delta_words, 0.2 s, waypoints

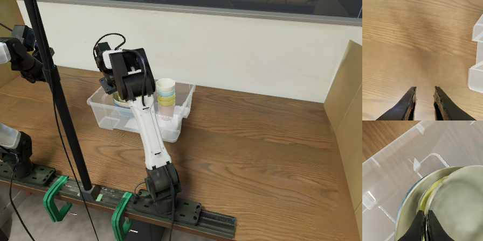R -269 599 972, -9 84 54, 84 -22 49, 5. L -494 504 893, 6 77 63, 100 0 -10, 20. Camera 728, 0 62 79, 100 -1 0

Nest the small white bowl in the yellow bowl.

R right 4 down 12 near 7 tipnear 1 tipright 1 close 5 L right 0 tipaway 0 open 1
